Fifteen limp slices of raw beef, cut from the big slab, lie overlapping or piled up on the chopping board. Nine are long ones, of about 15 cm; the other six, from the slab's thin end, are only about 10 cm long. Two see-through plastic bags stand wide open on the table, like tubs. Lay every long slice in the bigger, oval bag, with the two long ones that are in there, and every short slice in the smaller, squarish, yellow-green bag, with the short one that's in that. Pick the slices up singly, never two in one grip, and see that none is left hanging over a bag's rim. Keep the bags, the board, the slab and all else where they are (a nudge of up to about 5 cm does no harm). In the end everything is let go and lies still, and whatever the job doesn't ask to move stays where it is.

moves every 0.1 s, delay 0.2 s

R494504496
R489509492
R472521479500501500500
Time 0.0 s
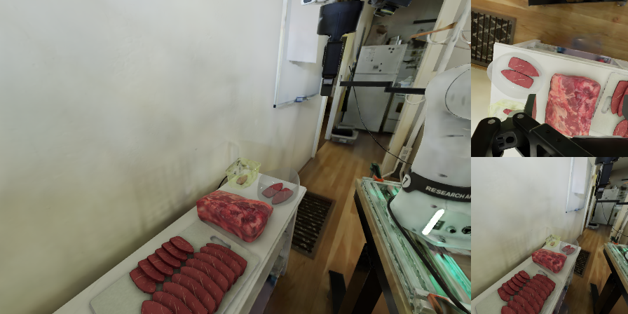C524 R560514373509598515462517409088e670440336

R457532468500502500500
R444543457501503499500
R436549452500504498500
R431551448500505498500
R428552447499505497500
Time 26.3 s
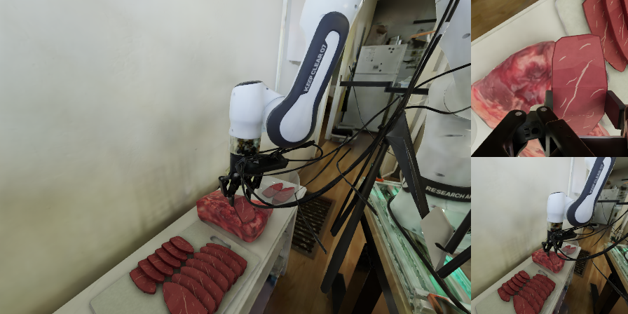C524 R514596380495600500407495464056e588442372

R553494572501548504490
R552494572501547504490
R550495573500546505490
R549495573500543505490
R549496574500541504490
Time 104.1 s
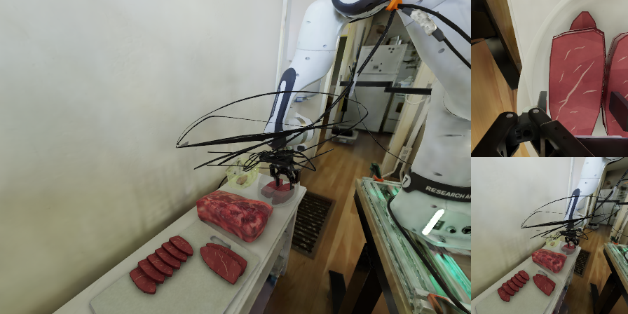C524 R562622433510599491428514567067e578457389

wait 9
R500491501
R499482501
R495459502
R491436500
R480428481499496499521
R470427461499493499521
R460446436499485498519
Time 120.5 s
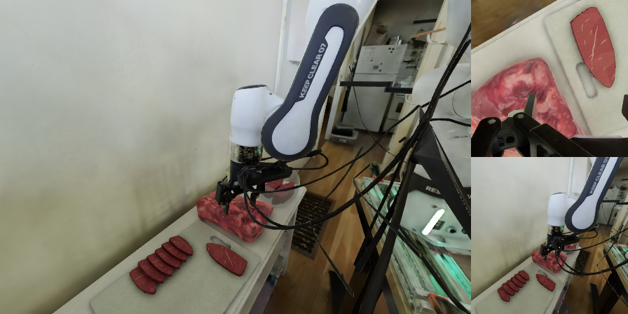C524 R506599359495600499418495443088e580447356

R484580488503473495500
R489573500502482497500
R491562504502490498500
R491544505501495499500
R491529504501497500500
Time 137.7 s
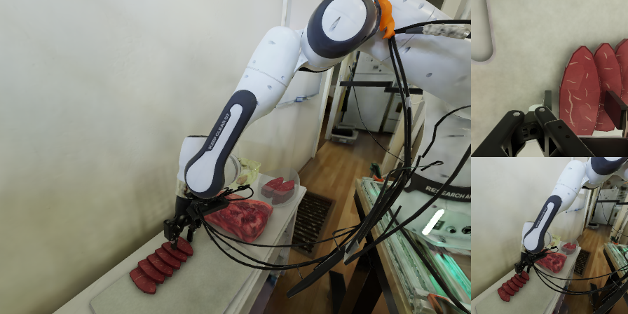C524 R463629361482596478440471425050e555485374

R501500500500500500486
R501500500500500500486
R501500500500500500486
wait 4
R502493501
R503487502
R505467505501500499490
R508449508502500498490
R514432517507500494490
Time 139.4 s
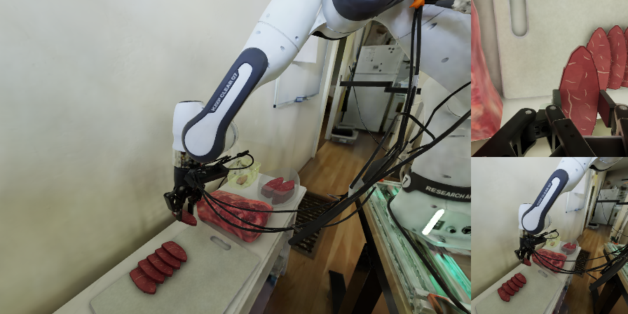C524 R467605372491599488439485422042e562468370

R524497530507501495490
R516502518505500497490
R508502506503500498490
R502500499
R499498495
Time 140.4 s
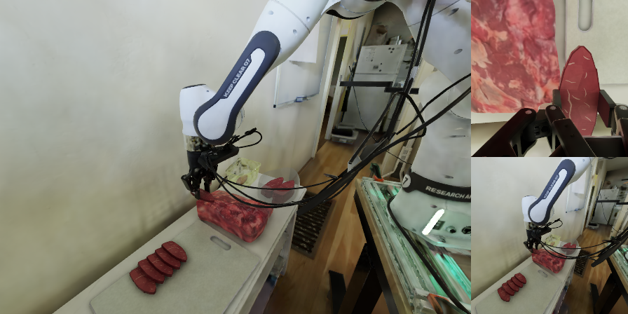C524 R478599388501600500438500422042e567460368

R499499499
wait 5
R503501507500502500490
R507501514500505500490
R517501535499513500490
R526500552499520501490
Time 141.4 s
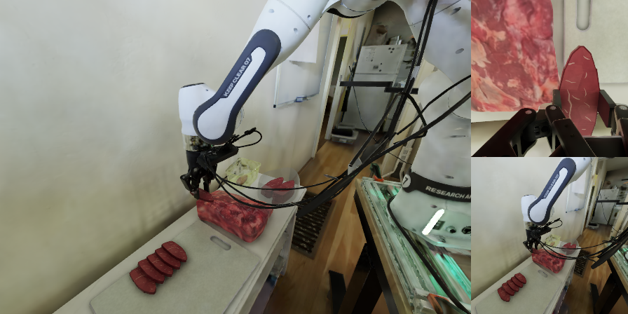C524 R478599388501600501437501423042e568460368

R534499568499530501490
R538498576499537502490
R539498578499543503490
R538499577499546503490
R537500576499548504490
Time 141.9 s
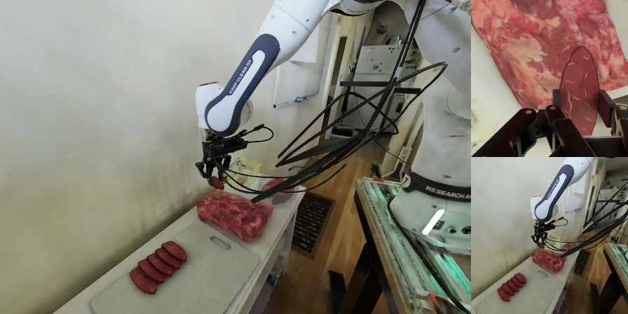C524 R490599414503600502413504451042e570458374

R536501575499548504490
R535502576499547503490
R534503577500546503490
R531509574500541502490
R526516571499536502490
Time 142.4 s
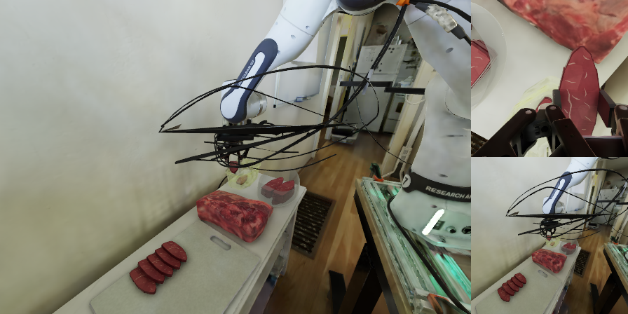C524 R508597445502600501401502510042e574459383

R515538555499525502490
R506558541499517502490
R497572524499509501490
R489580513500505502490
R485571508500502502490
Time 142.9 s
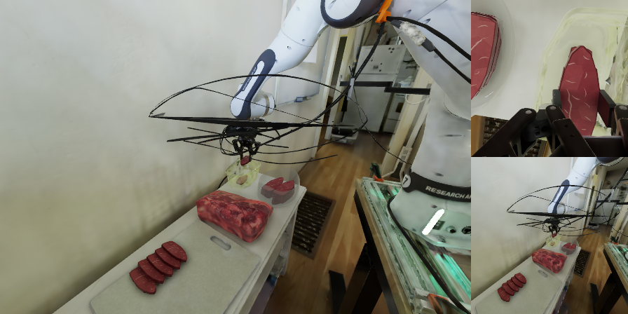C524 R519604464502600500409502541042e574464391

R484558507501502503490
R485542508501501504490
R486531508500501504490
R487521508500501504490
R488514507500501504490
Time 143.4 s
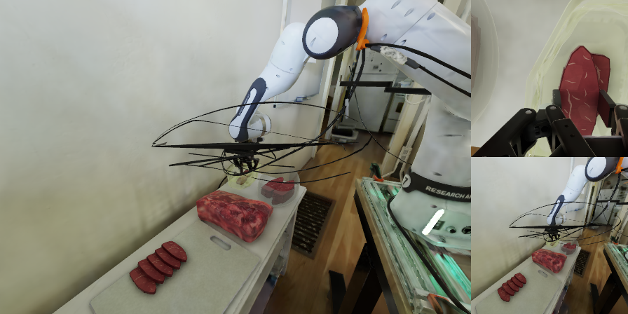C524 R519624465504600500410504542042e568478396

R489511506500501504490
R490510504500501504490
R491511504500501504490
R491511503500501504490
R493510503500501503514
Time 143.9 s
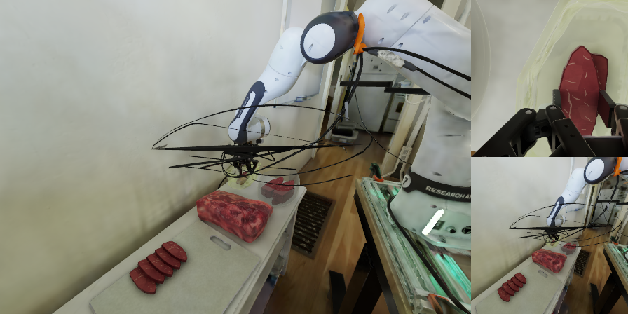C524 R518626466503600500410503543042e567480397

R496508503500500502511
R498504502500499501511
R499501501500499500505
hold
hold
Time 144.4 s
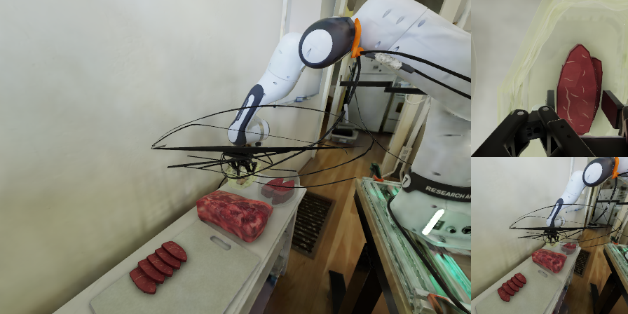C524 R516629467500600500410500544053e567483398

R501498499
R501499498
R501499498
R501499498
R501499498
R501499498
R501499499
R502499499
R502499499
R502499500
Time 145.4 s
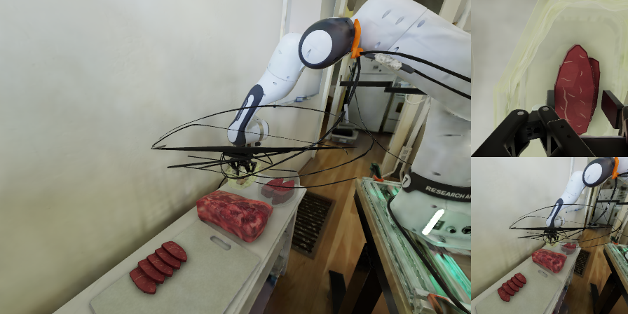C524 R516628467500600500410500544053e567483398

R502499500
R501499500
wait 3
R500490500
R501482500
R500457499
R501436498
R497423485499499501535
R494420472499499501535
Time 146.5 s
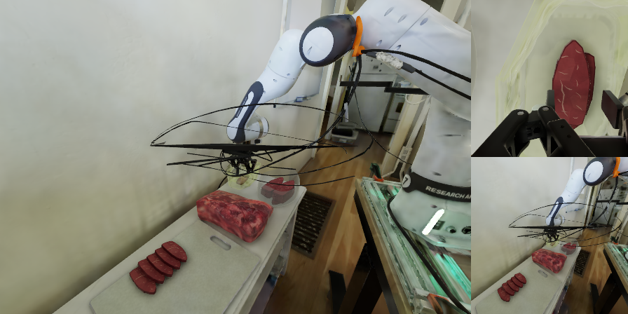C524 R515623468501600501410500544053e568480397

R486437447499492501533
R479455427499486501525
R473477413499480502516
R470491408500475503508
R468497411500471505500
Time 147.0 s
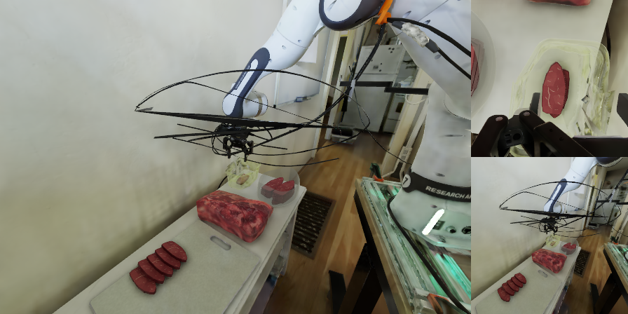C524 R505599451497600498406498534088e572463386

R467499416501469507500
R466497419501467508500
R465496422501466509500
R464495422501464509500
R462495422501464509500
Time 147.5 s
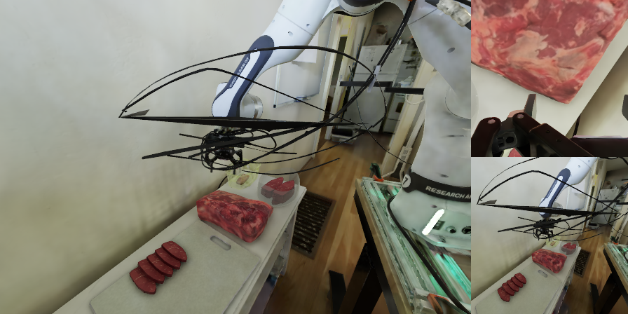C524 R491599419493599493400493500088e572458378

R461495422501464509500
R459496422501464510500
R457501423501466510500
R454506425501467510500
R453525431501469509500
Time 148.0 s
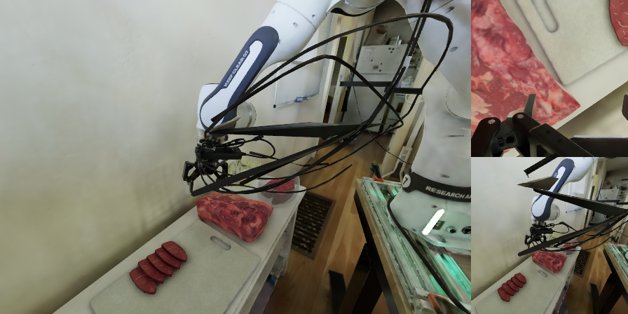C524 R477598382487598485414482453088e569459372

R452541436500471509500
R459562456500475508500
R465576473500479508500
R473574490500487506500
R477565499501493505500
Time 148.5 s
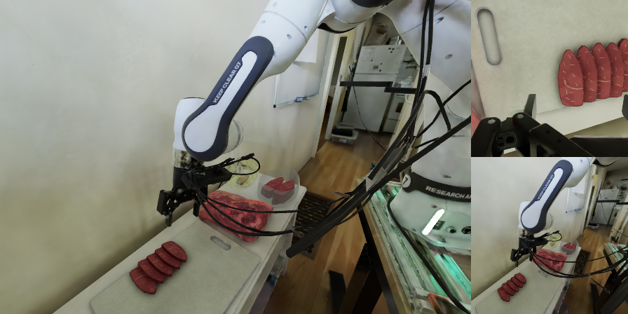C524 R466609357487597478437475426088e562469368

R479546503501497505500
R479530503500498505500
R481515502500499504500
R483506502500499504500
R486502502501500504500
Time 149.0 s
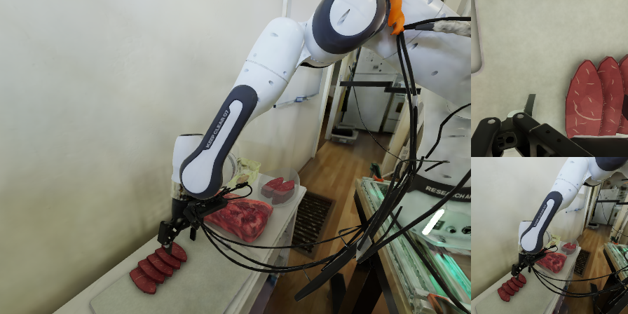C524 R464628356487597477442474423088e555483370

R488501502501499503500
R490501502501499503500
R491502502501500503500
R492503501
R495503501
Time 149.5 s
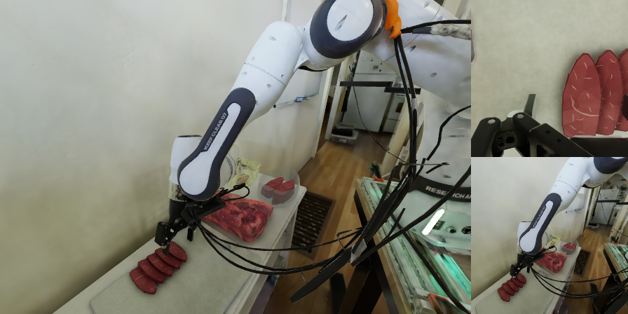C524 R462628356486597478443474422088e555485370

R497502501
R498501501
hold
hold
hold
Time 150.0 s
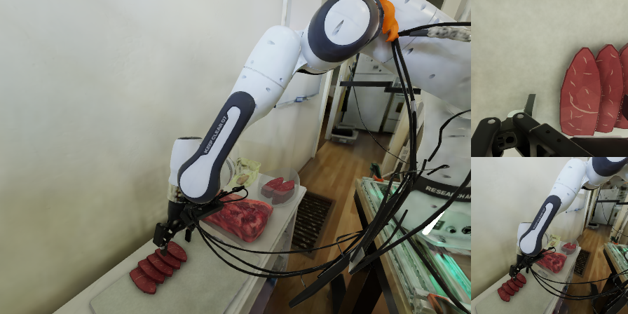C524 R460629356484596478444473422088e554487370

hold
hold
hold
hold
hold
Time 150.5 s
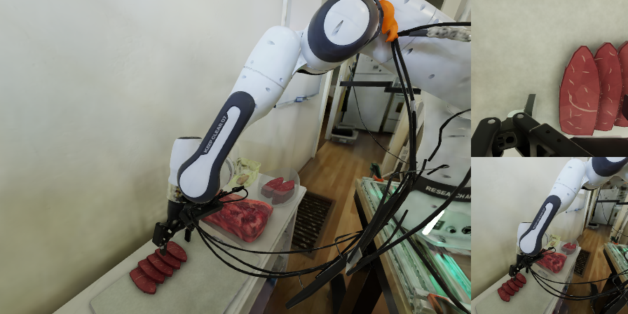C524 R460628356484596478443473422088e554487370

hold
R501500500500499500491
R501501499500499500491
R501501499500499500460
R501501499500500500460
R501501499500500500460
R501501499500500500460
R501501499500500500469
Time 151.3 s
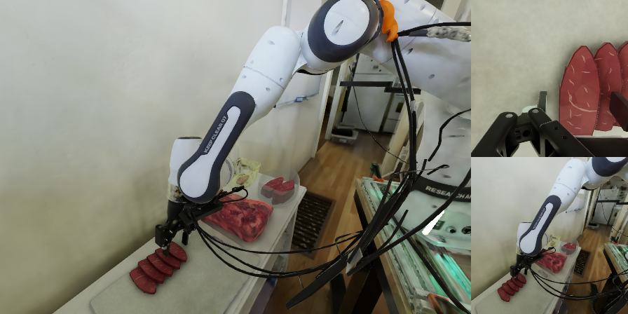C524 R460628356484596478443473422059e554487370

R501501499500500500478
R501501499500500500486
R501501500500500500486
R501501500500500500486
R501501500
R501500500
R501500500
R501501500
R501494501
R502488502
R504470505501500499490
R506451508502500498490
R512430518506500495490
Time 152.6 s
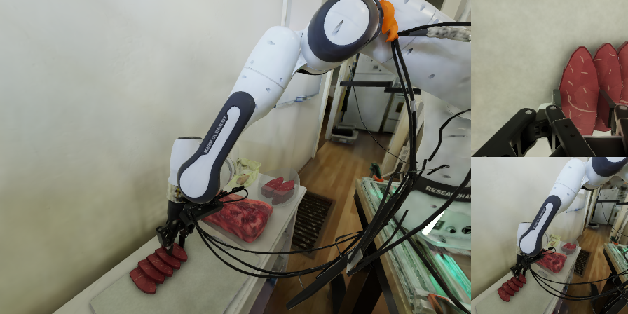C524 R460628356484596478443473422042e555485370

R519416526511500490490
R529421540514500487490
R536431548516500487490
R538453549514501489490
R537472547511501490490
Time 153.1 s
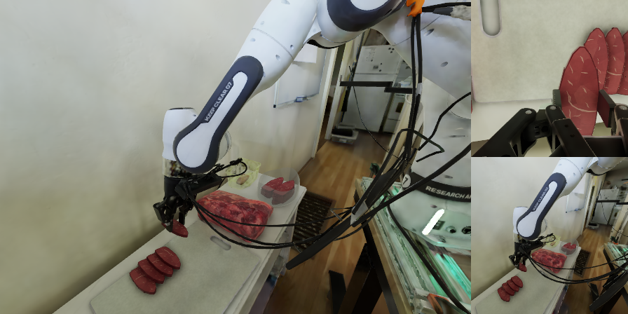C524 R462606366491599489443486419042e560471367

R530486535508501493490
R523492525505501494490
R515492513503500496490
R510491505502500497490
R506489502
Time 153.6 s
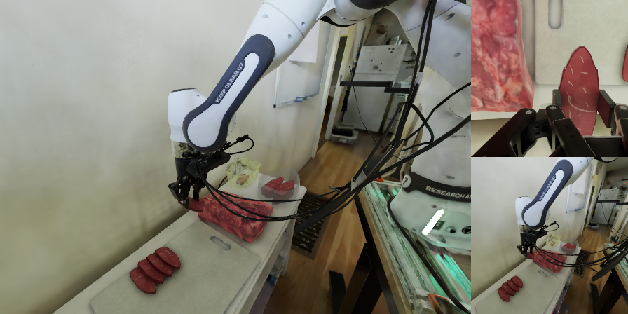C524 R471602379499600498441498419042e564464366

R505488501
R505488501
R505488502
R504489501
R504492501
R503496500
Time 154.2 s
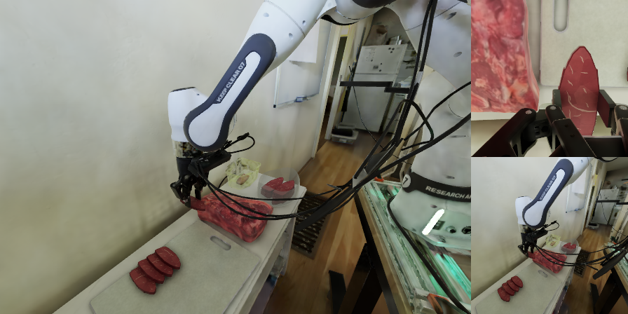C524 R472600379500600499442499419042e565463365

hold
R501502500
R499503500
R498502501
R498501501
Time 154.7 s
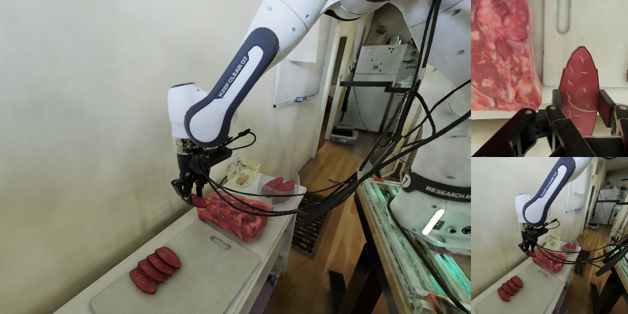C524 R473598379501600500441500419042e566461365

R497501500
R497501500
R497501500
R497501500
R497501500
R501501508500503501490
R505501516500505501490
R517501539500513501490
R527501557500521501490
R538501573499530501490
R545498581498537501490
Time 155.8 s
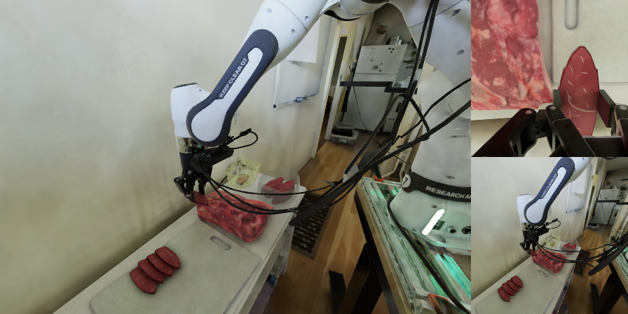C524 R475599388501600502434502425042e566461367

R547496582498542502490
R547494580498545502490
R546494577498547503490
R545495576499548503490
R544496576499547503490
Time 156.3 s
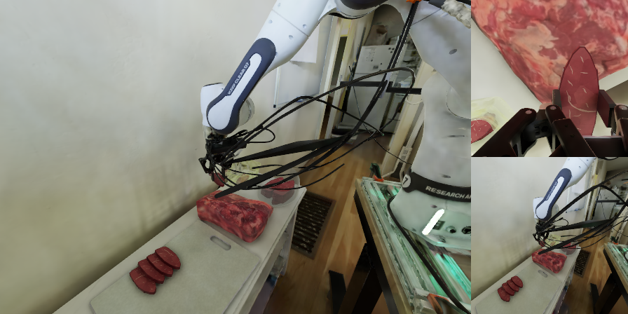C524 R490600420502600502407503463042e570460376

R543498576499546502490
R541501575498543502490
R538505575498539502490
R528524562498530502490
R519542550498522501490
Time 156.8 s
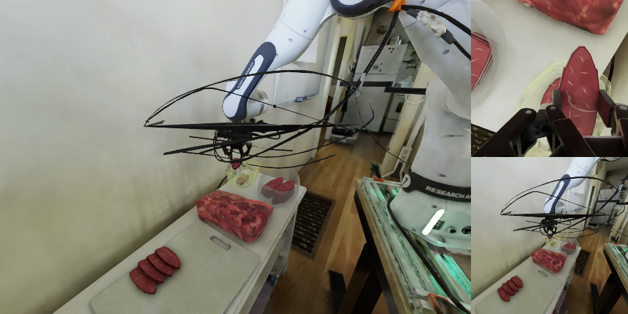C524 R511598454501600502403501525042e573461386

R507562528498513501490
R497575514498507501490
R490570505499504502490
R487560502499502502490
R488543503499502503490
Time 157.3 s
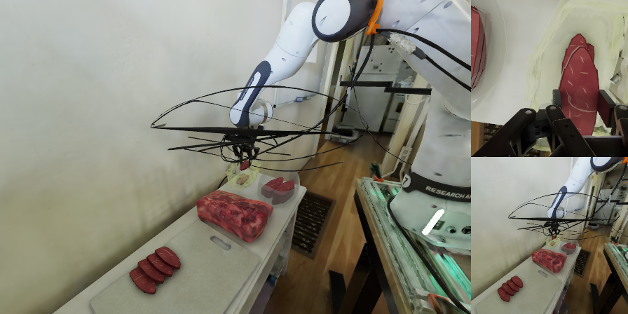C524 R519612466503600501409502542042e571470394

R488529505499502503490
R490517505499502504490
R491509505499502504490
R492506503499502503490
R493505502499501503490
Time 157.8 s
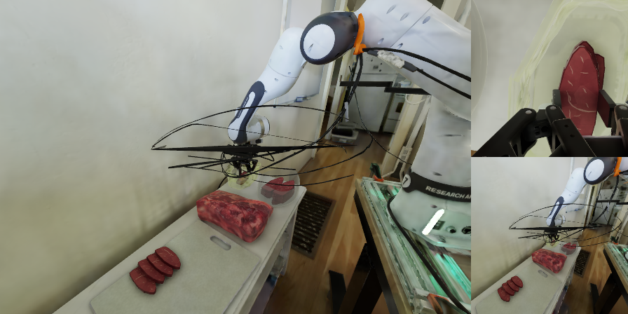C524 R517625467503600501409502542042e567481397

R494505501498501503490
R495506500498501503490
R496506500498501502514
R498505501499500502511
R498503501500499501511
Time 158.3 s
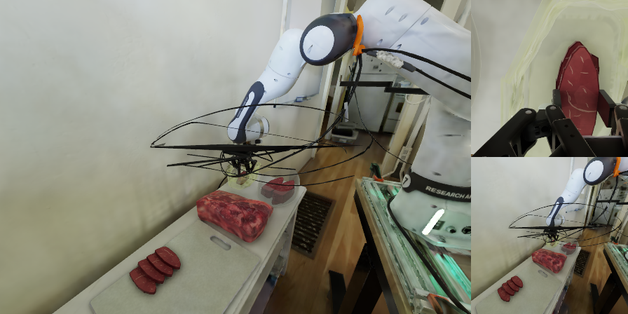C524 R516626467502600500410501544042e567481398

R499501500500499501505
hold
hold
hold
hold
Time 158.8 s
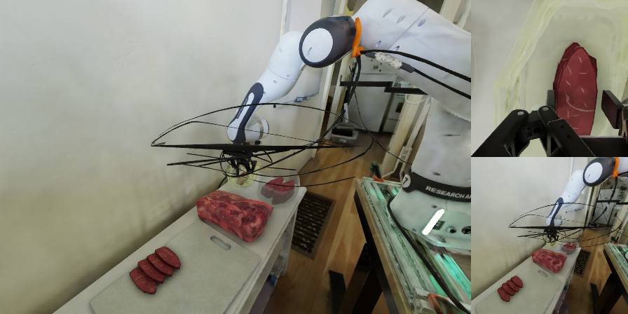C524 R515627467500600500410500544053e568482399

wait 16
R500489499
R500480499
R500455499
R501433497
R496423481499498499535
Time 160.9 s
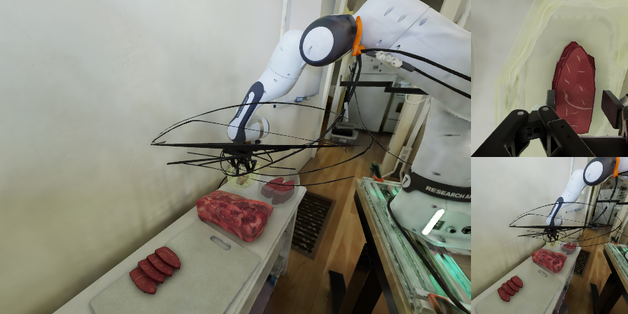C524 R515624468499600501410499544053e569478397

R492421465499496498535
R482441439498490499533
R475461420498485499525
R471481409499480500516
R469493407499476502508
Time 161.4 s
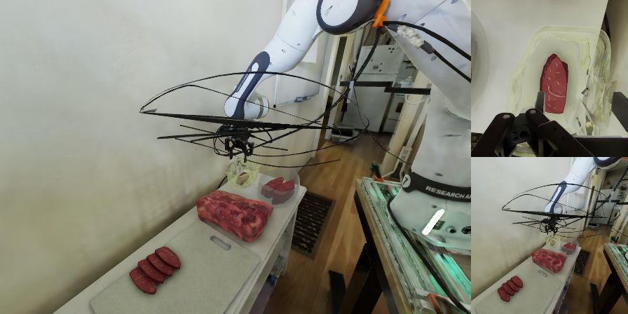C524 R508601459495600500408496538076e573465390

R467498411500472504500
R467499415500470505500
R466497419501468505500
R464496420501467506500
R462496420501467507500
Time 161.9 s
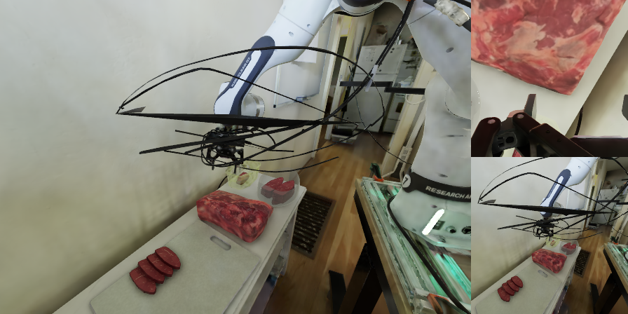C524 R491599419490599494401490503088e573457378

R461497420500466507500
R461498421500466507500
R459499422501467507500
R456504423501468507500
R452509423501469507500
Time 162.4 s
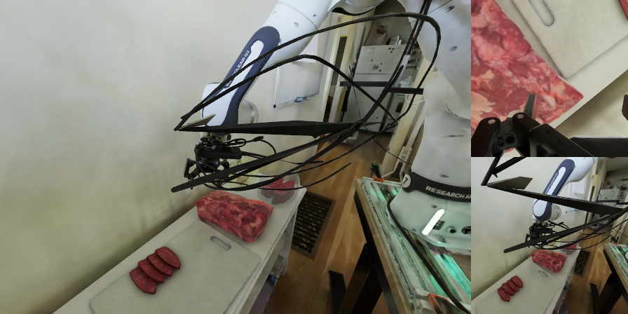C524 R477597385484598486410480461088e570458372

R451528427500471506500
R450544433500473506500
R458566453500477505500
R465582471500480505500
R473581489501487503500
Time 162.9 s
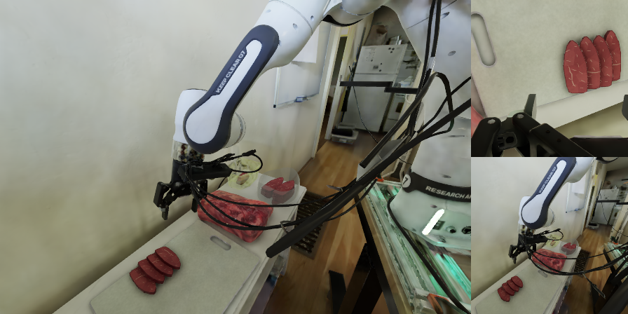C524 R465600356483596479431473433088e565464368

R478573500501493502500
R480554504501497502500
R482538503
R484522503
R487513503
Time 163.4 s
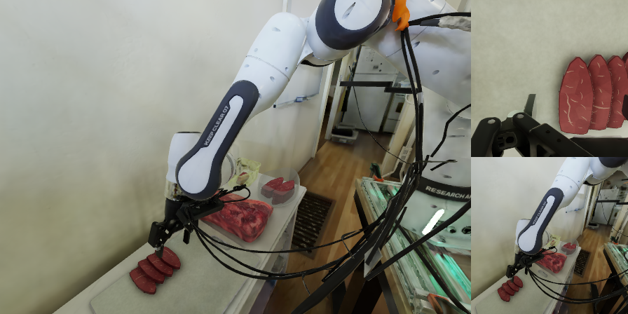C524 R460625350483596476442471424088e555483368

R489508503
R491507503
R493508503
R494509503
R496509503
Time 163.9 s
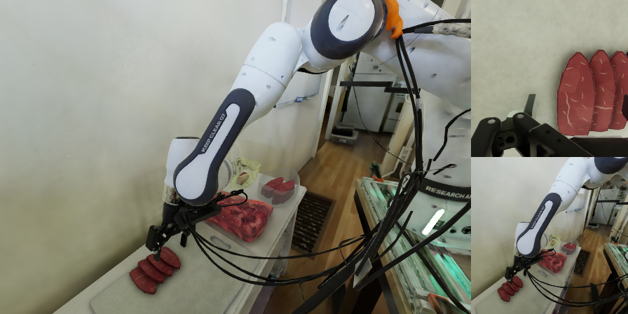C524 R458626350482595476442470424088e554486368

R497507503
R498504502
R499501502
hold
R502498500
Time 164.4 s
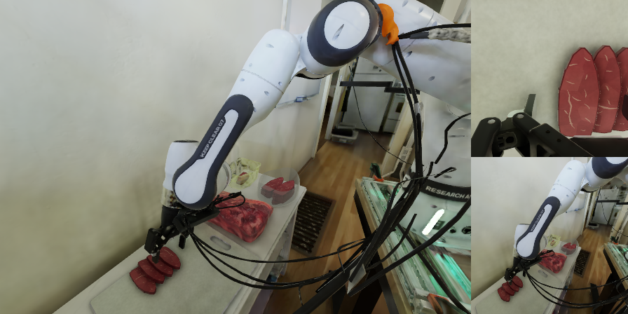C524 R456629350482595476443470423088e553489369

R502498500
R503498500
R502498500
R502498500
R502498500
